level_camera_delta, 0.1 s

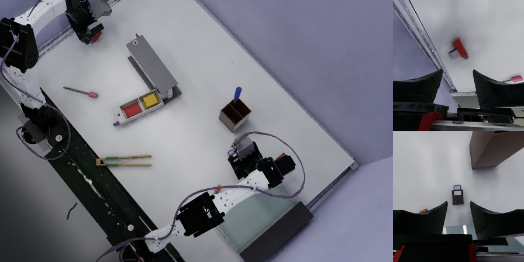R 156 1295 206, -41 70 59, 82 0 57, 58. L -444 1302 707, 12 99 7, 51 0 -86, 79. Camera 1356, 0 97 23, 100 0 0

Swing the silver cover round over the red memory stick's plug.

R500500500500500500501 L501500500500501500501
